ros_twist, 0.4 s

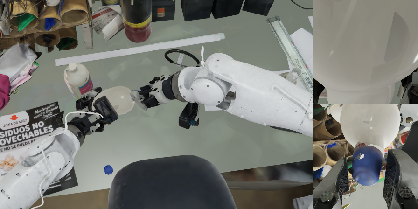R 479 -6 303, 26 65 -72, -78 58 23, 34. L 529 101 175, 72 -56 -41, -67 -42 -61, 77. Camera 60 10 1230, 38 -6 -92, -14 -99 0

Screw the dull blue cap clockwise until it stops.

right_twist: {linear: {x: 0.006, y: 0.015, z: -0.018}, angular: {x: 0.01, y: 0.02, z: -0.02}}
right_gripper: {position: 0.028}
left_twist: {linear: {x: 0.001, y: 0.002, z: -0.001}, angular: {x: 0.00, y: 0.00, z: 0.00}}
left_gripper: {position: 0.037}
